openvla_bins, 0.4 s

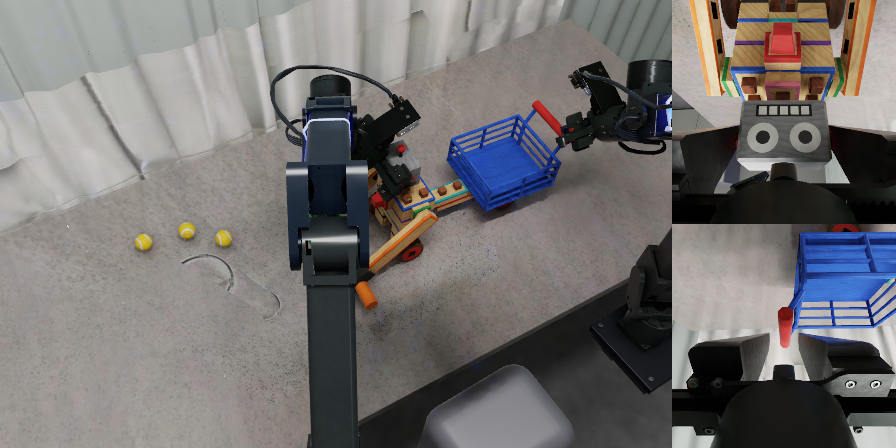R 413 -167 1165, -29 -9 95, -91 33 -25, 30. L 104 -95 1115, 64 18 74, -42 -73 54, 76. Camera 1037, -1 -59 -81

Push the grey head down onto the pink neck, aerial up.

128 128 128 128 128 128 92 129 132 132 128 128 128 107
